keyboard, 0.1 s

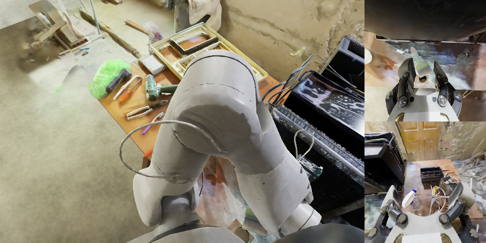R 601 464 -227, 78 27 57, 59 1 -81, 126. L 306 696 206, 40 84 38, 70 -2 -71, 46. Camera 865, 0 83 56, 100 0 0

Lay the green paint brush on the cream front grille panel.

L> a3 f6 w1 x1
